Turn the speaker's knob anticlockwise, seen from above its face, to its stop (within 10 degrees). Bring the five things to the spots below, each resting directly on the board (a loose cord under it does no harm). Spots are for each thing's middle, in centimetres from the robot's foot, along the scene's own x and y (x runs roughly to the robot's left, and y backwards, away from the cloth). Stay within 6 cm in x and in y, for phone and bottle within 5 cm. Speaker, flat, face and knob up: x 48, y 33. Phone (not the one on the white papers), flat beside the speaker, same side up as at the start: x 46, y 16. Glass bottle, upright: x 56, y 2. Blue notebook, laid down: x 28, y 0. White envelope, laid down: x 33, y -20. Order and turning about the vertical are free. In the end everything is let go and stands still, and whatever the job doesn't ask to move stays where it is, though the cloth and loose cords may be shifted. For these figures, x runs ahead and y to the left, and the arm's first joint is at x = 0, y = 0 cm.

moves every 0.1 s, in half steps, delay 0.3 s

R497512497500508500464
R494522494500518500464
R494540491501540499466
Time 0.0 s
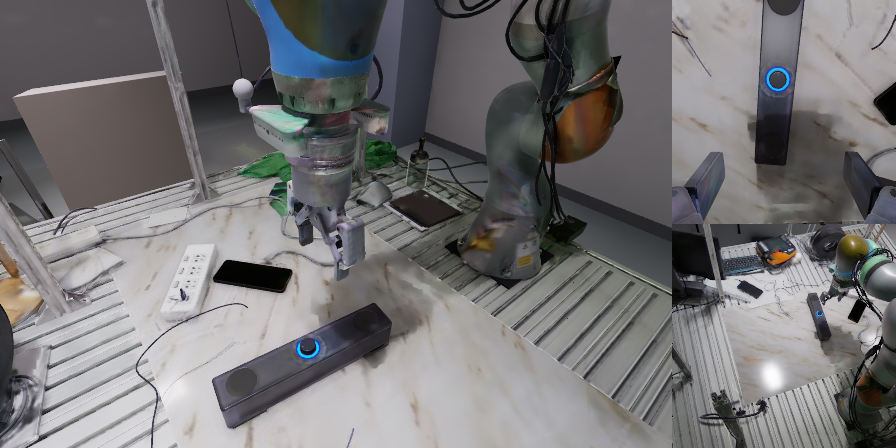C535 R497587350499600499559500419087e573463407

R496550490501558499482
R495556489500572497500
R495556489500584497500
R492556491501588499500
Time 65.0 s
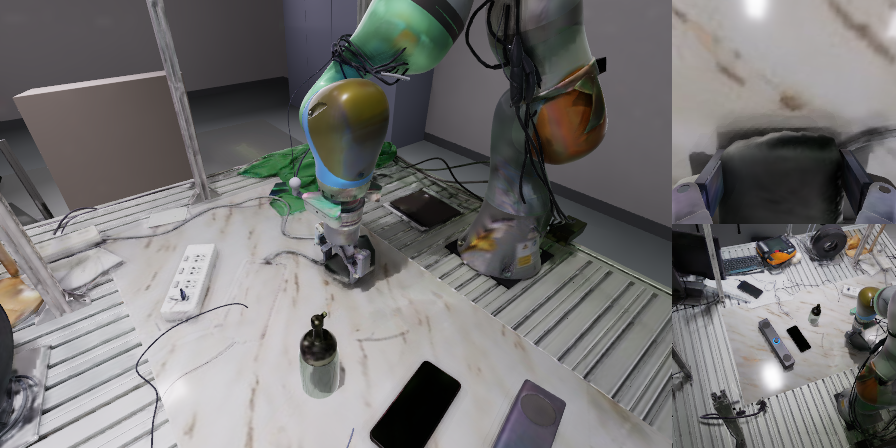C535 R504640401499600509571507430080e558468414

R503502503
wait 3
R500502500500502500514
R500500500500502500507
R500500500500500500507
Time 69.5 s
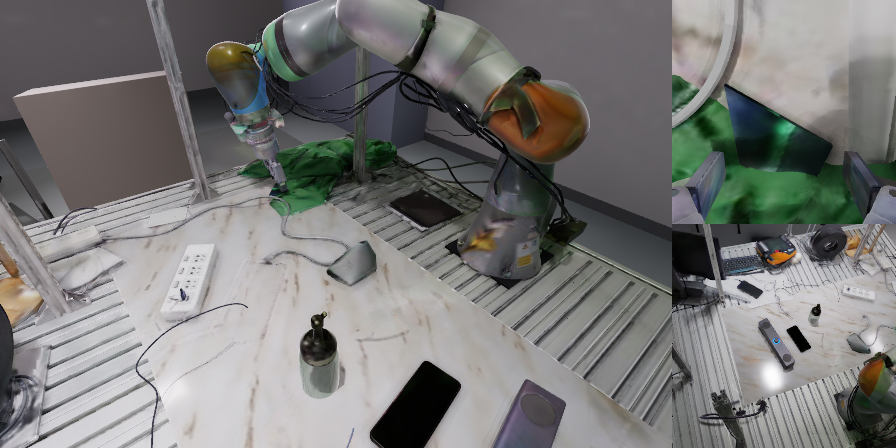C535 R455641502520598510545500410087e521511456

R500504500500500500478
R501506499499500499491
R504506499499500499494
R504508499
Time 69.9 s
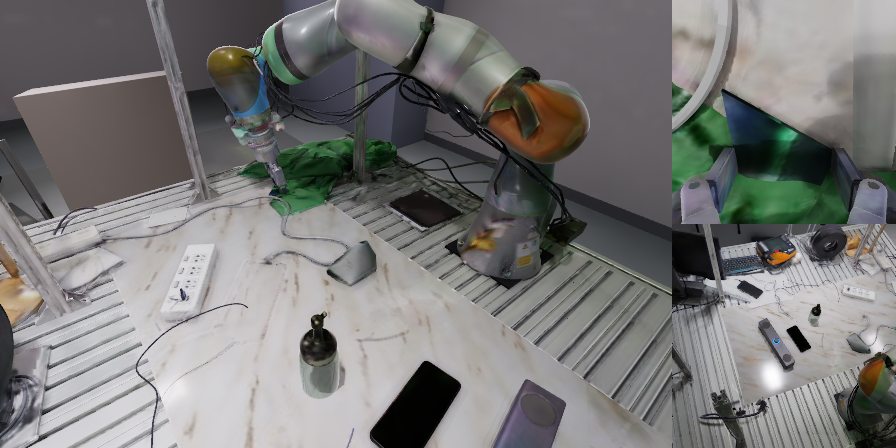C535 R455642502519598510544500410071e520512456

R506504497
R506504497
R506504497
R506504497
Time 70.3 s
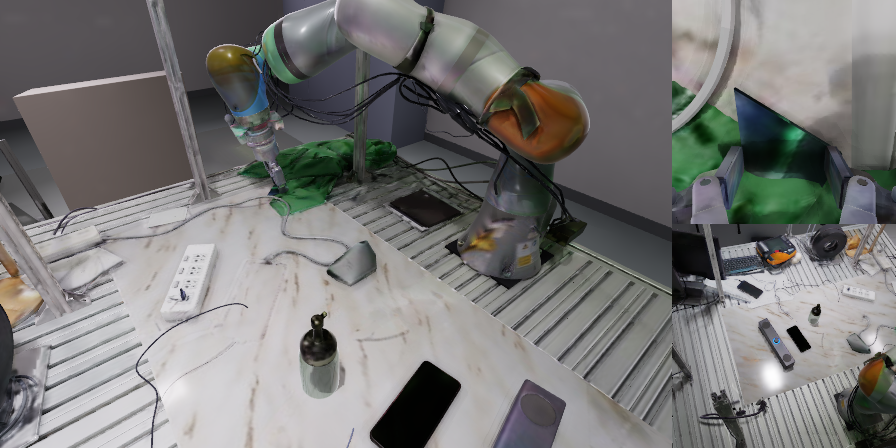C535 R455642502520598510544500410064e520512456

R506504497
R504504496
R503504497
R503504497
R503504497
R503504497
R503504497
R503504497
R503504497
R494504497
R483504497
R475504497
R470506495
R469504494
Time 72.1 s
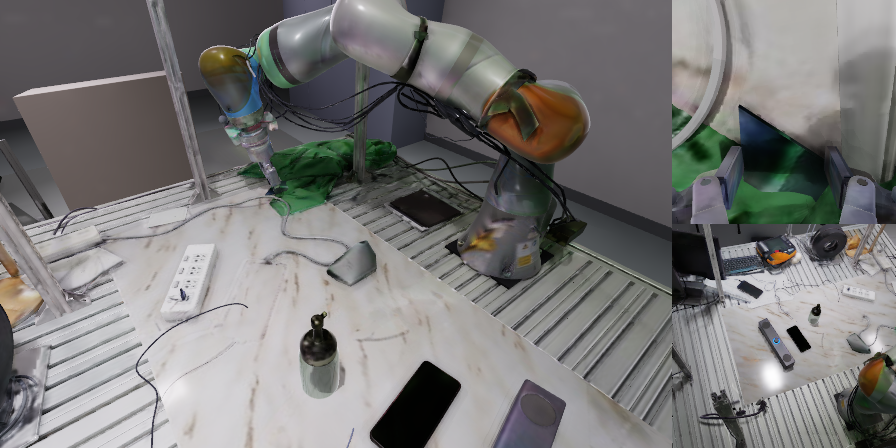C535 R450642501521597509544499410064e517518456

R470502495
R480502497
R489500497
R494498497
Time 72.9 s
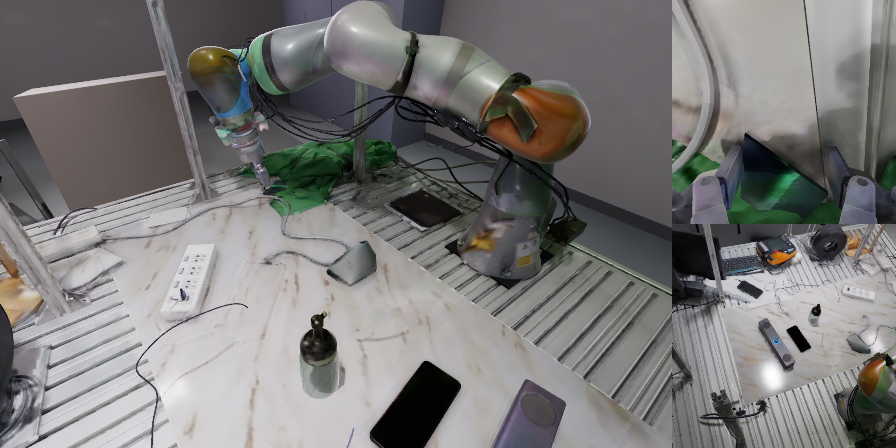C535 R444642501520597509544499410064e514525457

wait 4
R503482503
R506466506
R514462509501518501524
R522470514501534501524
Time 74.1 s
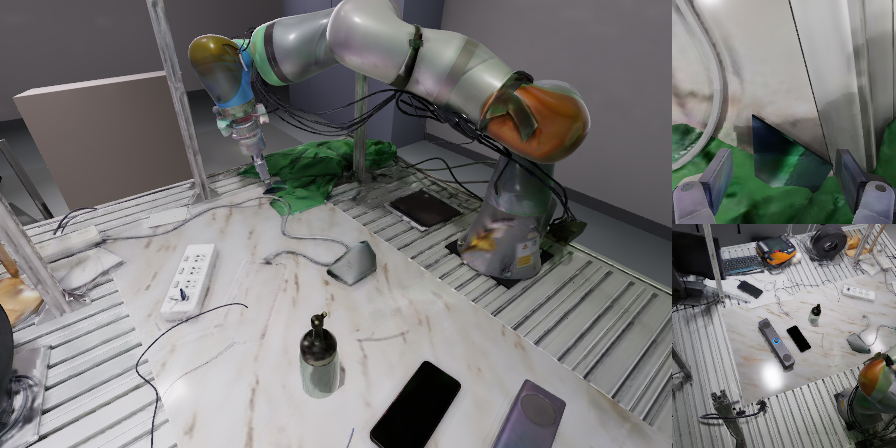C535 R446636501521598506529500404082e516521457

R514494512500516500500
R508496511
R504498507
R503498503
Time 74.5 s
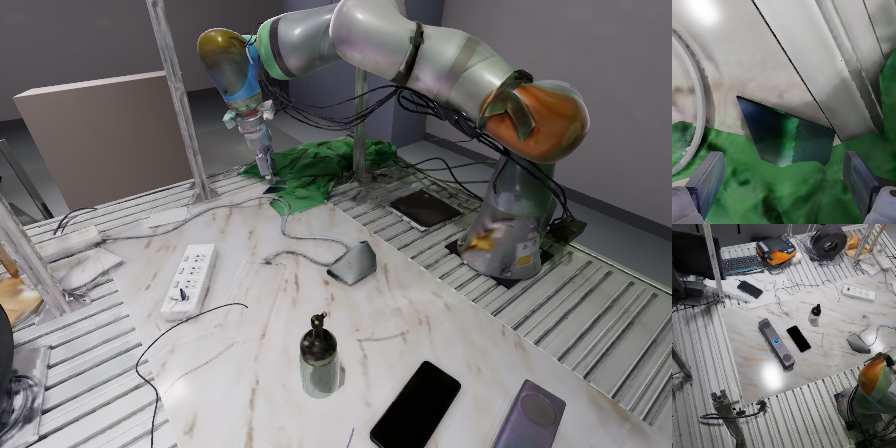C535 R451634503522598501506500400087e518520460

R503500503
R501500504
hold
hold
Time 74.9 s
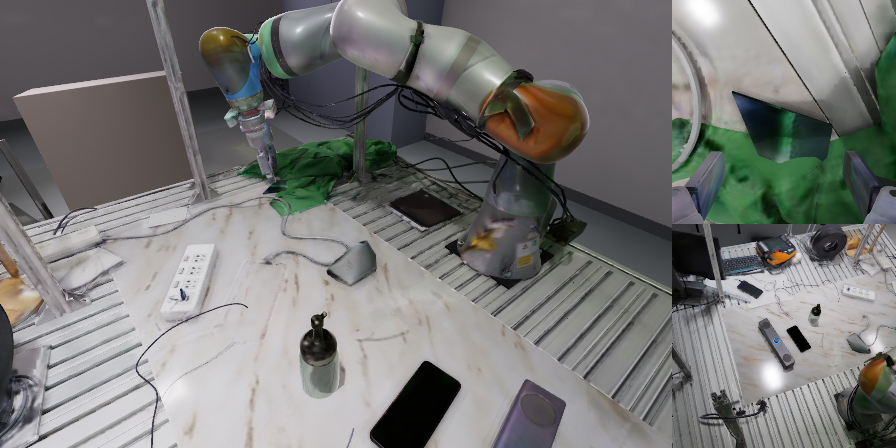C535 R451634504522598501504500400087e518519460

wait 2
R500512500
R497524500499498499500
R497536500499496499500
R497544497499494499500
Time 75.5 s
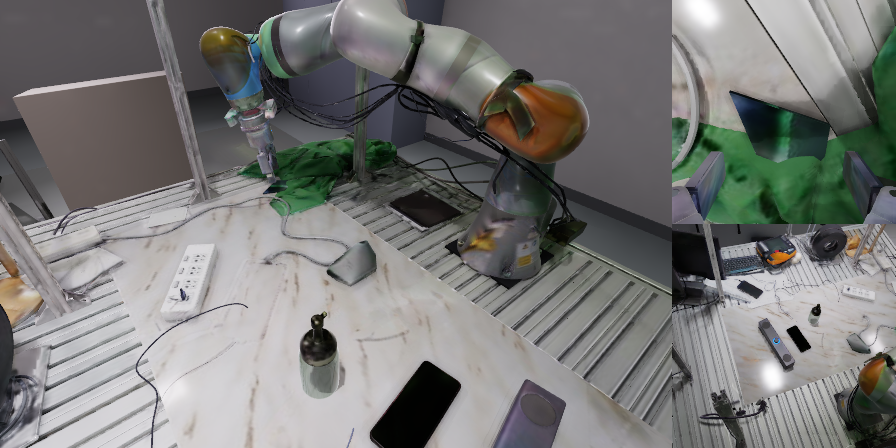C535 R451634504522598501504500400087e518520461

R497534497
R499524499
R499516499
R499514499
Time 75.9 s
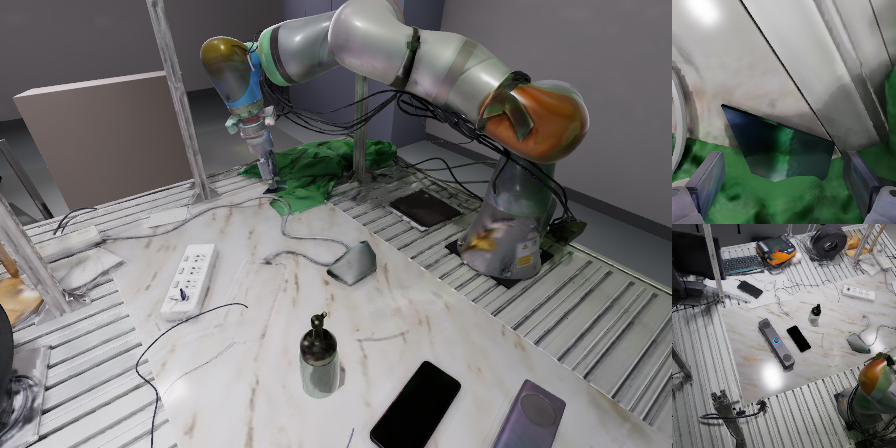C535 R451640504522598501507499400087e517523461

R500510497500500500483
R500508497500500500483
R501504499500500500484
R501502499
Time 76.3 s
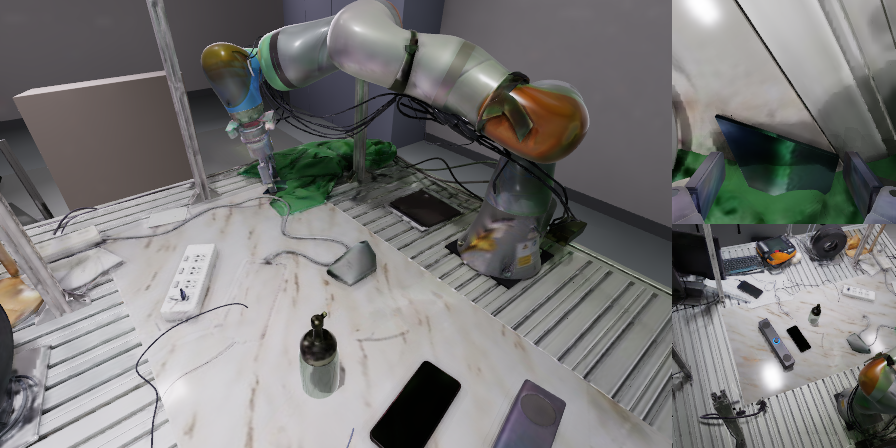C535 R450643504522598501507499400087e516525461

R503502497
R503502497
R503502497
R503502497
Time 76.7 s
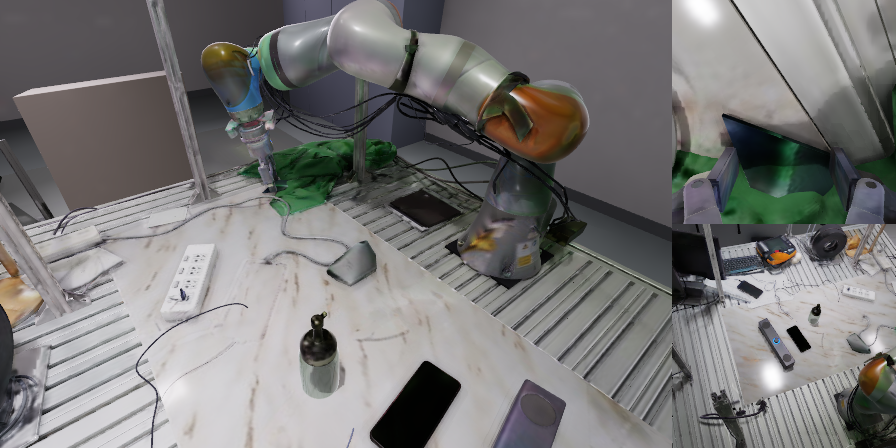C535 R450642505522598501507500400070e516525461

R503502497
R503502497
R503502497
R501502499
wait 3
R500488500
R500474500
R500470500500482503500
R497470503501466504500
R500474500500452506500
R497480497498442507500
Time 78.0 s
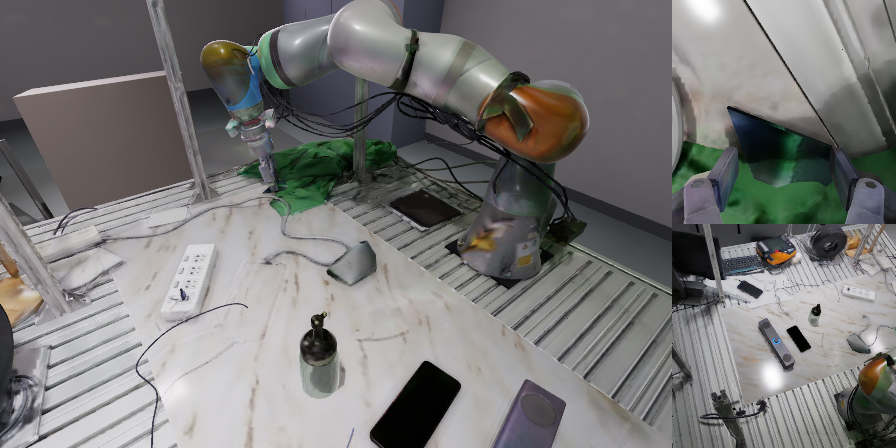C535 R451641504522597501510499400070e517523461

R503480494498440507500
R503480494497440506500
R503480497497440506500
R501482501497440506500
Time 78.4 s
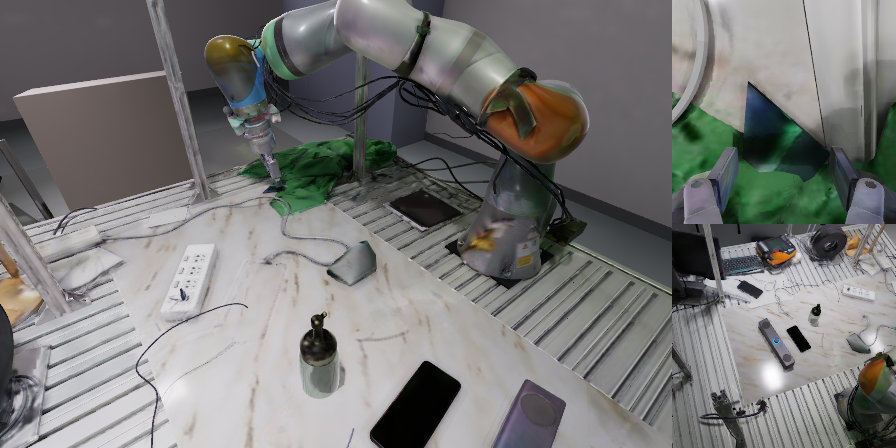C535 R451638505517598507545499411070e521513459

R506482500497442506500
R503482500496444504500
R504484501497460503500
R500488503499474504500
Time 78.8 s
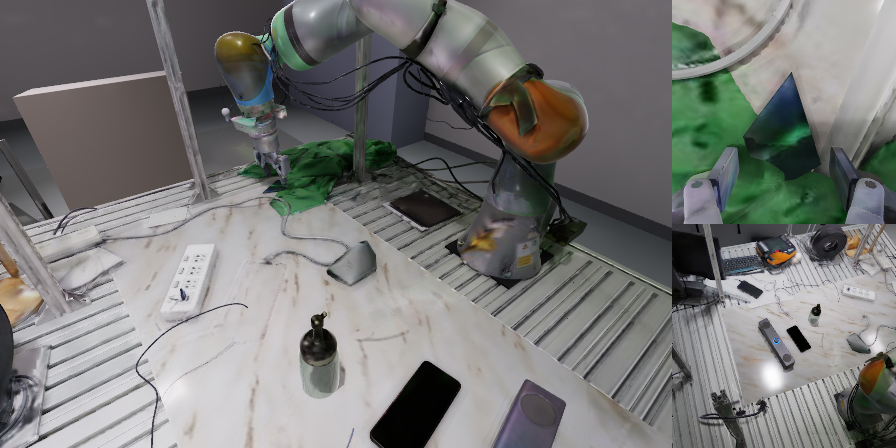C535 R452636504510599511580499440070e526504459

R499492501500486503500
R497492503
R496494504
R496494504
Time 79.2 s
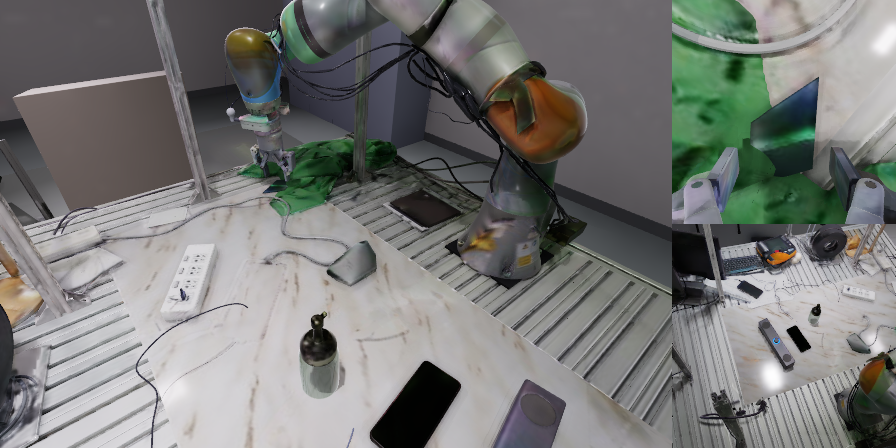C535 R453635504505599511593499464070e531499461

R496494504
R496494504
R497496503
R497496503
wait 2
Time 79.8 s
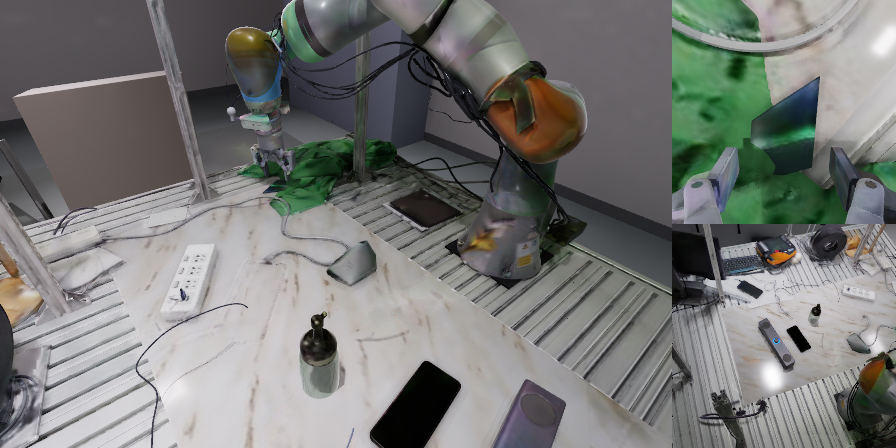C535 R453634504505599511594500465070e532498461

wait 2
R501510499500502500500
R504520499500504500500
R507534496
R510542496499504499500
R507536496
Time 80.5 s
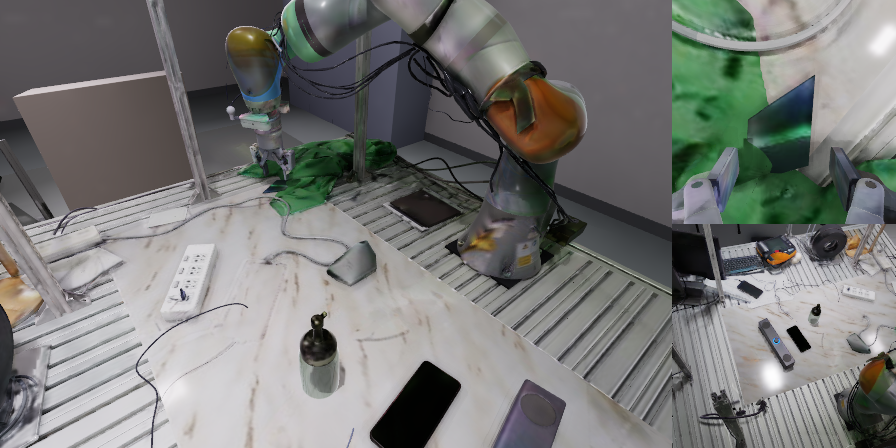C535 R452634504504599511593501464070e531498462

R506528497
R504520496
R504518496
R503514497499500499480
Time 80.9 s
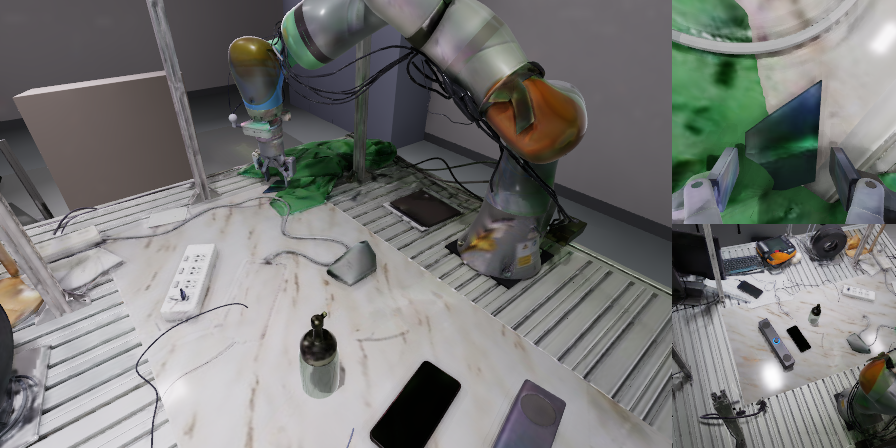C535 R453640504504599511593500462070e530500462

R503510497499500499480
R503506497499500499481
R503504497500500500492
R503506497500500500493
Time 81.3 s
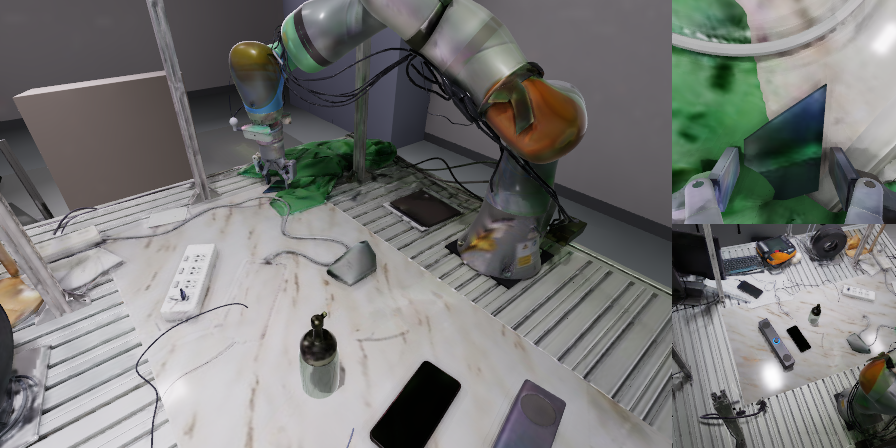C535 R453642504504599511593500462064e530501462

R503506497499500499493
R503506497
R503506497
R503504497
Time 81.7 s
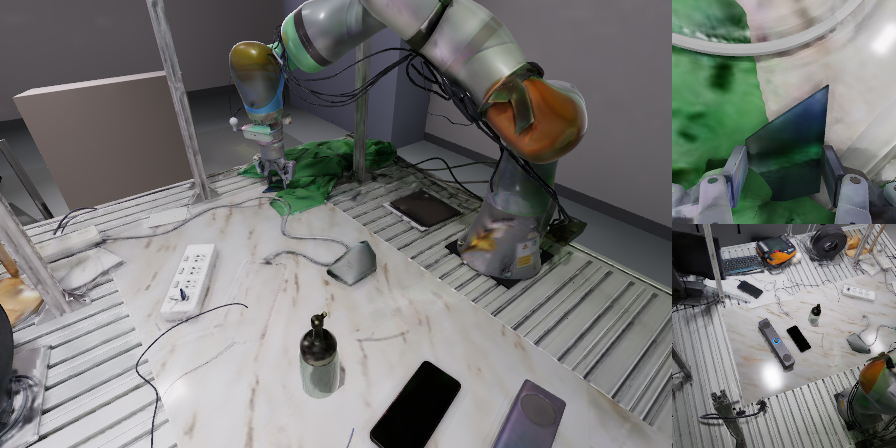C535 R453642504504599511593500462058e530501462

R503504497
R503504497
R503504497
R503506497
R503504497
R503504497
R499500493
R496494490
R489486483
R482482473
R478480471
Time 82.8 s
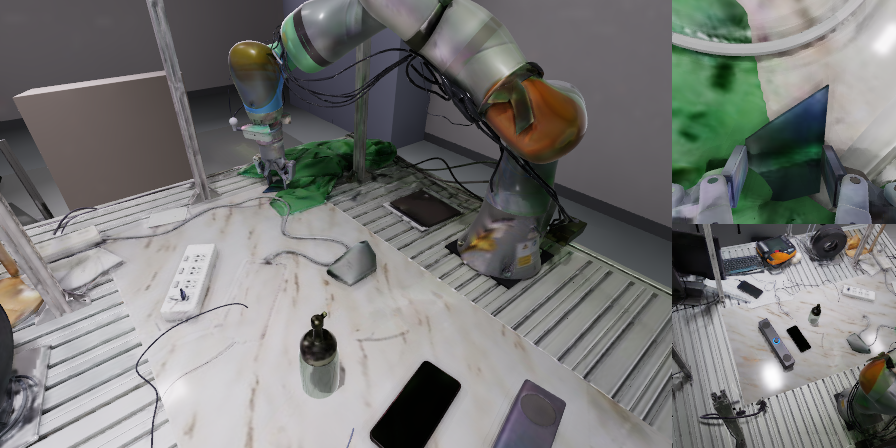C535 R453641504505599511593500462056e529501462

R478478474
R500500500
R500500500
R506500500
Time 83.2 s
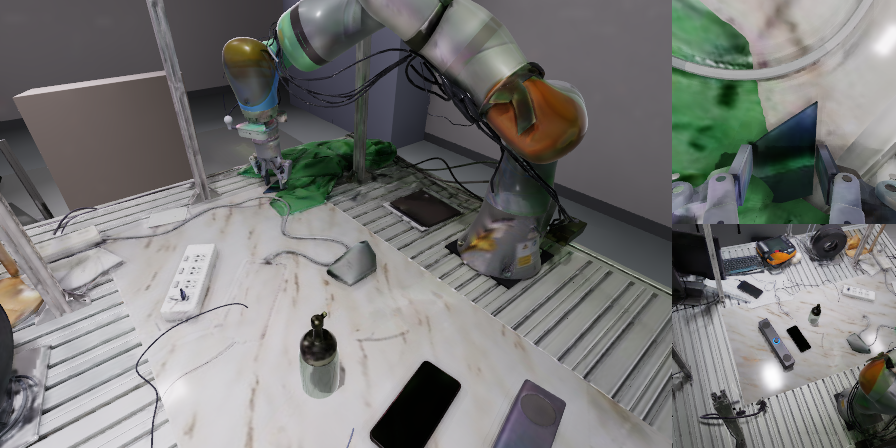C535 R451639500505599510593499462051e529501461

R499496496
R497496497
R497496497
hold
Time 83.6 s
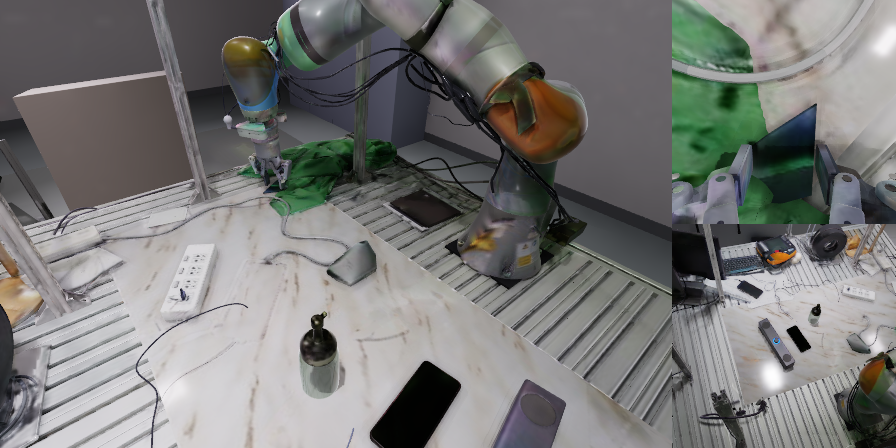C535 R451639500505599510593499462051e529501461

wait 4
R503500506497500500522
R507502510496500501522
R511504517494502503521
R514504517494502503508
R512502519494502503500
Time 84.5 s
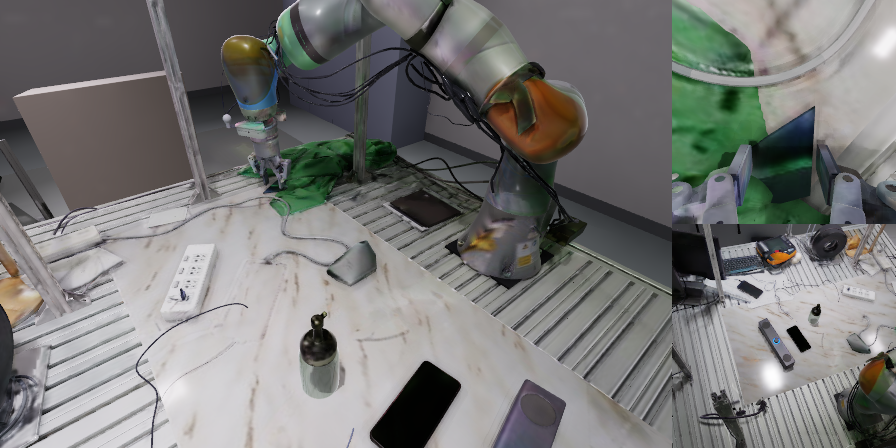C535 R450638500505599509593499463058e529501461

R512502516494500503500
R508504511
R506502506
hold
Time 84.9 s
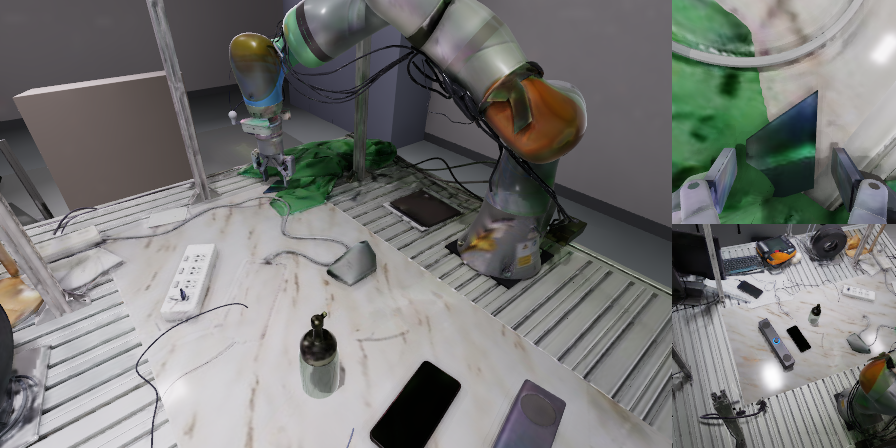C535 R452639502503600505593499462073e531500464

hold
R503510503
R503518503
R507524502
R508526500
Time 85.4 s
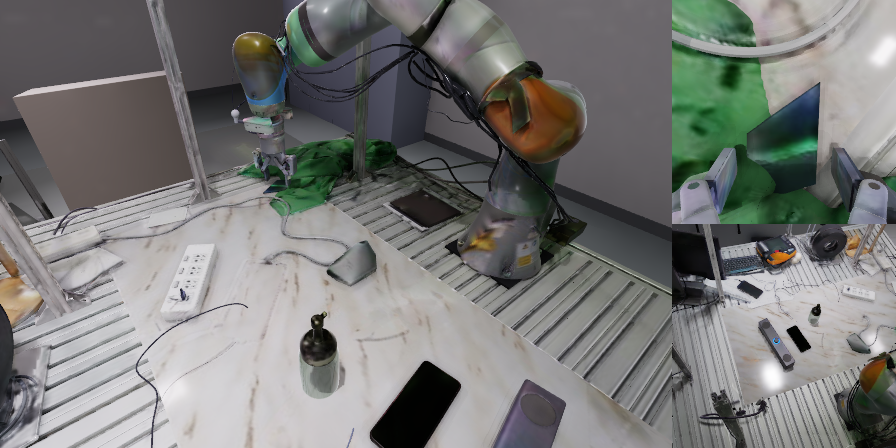C535 R453639503502600505593500462073e532500466

R508520503
R506516503
R504510504500502500492
R504506504500500500492
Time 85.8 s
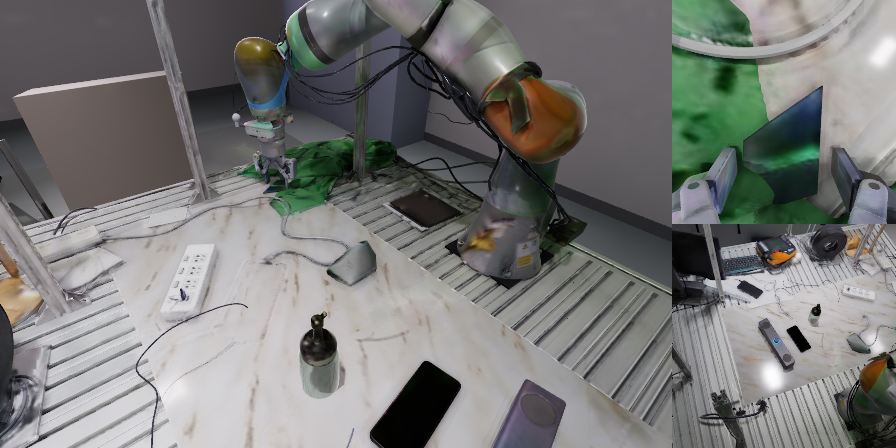C535 R453642503502600504593500462073e532501466

R506504503500500500492
R506504503
R503502503
R503502503
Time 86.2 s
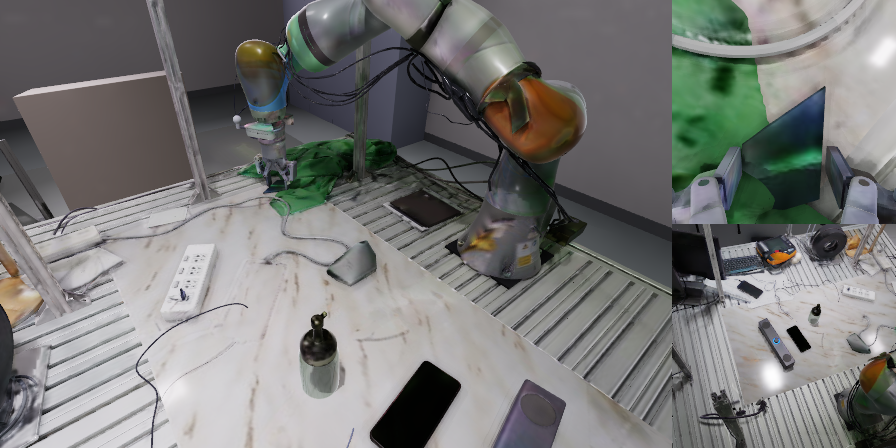C535 R453643503502600504593500462065e531502467

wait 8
R501500499506500497500
R500500500510500496500
R499500496511498495500
R500500494511498495500
R499500493507498496485
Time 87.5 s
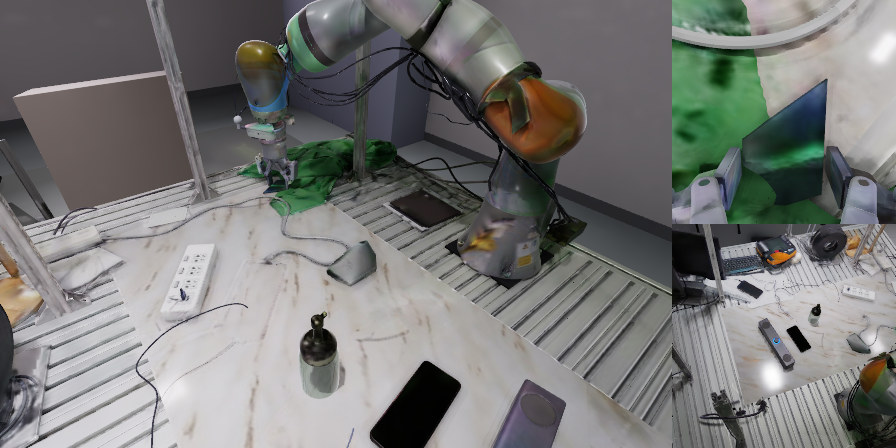C535 R454643505503600507592500461065e531502466

R499500493501498499485
R500500497500500500486
R499498499500500500490
R499496499500500500490
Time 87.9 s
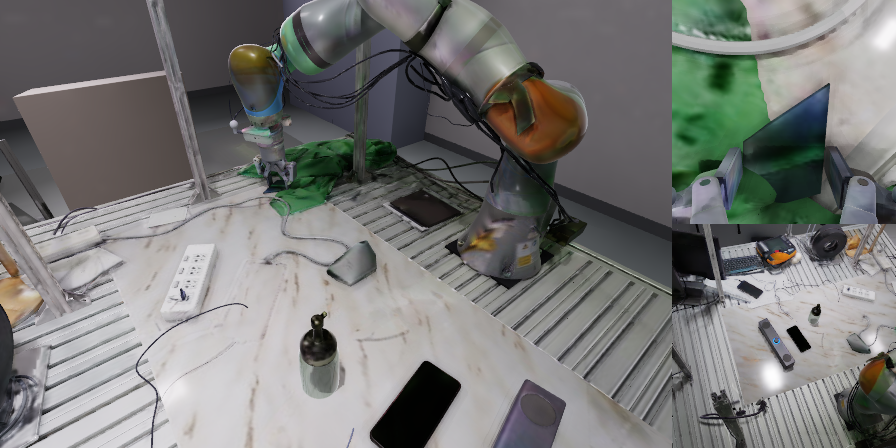C535 R454643504505599513592500462062e529502461

R499498499500500500490
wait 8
R496492496
R493486493
R485480484
R481478477
R479480476
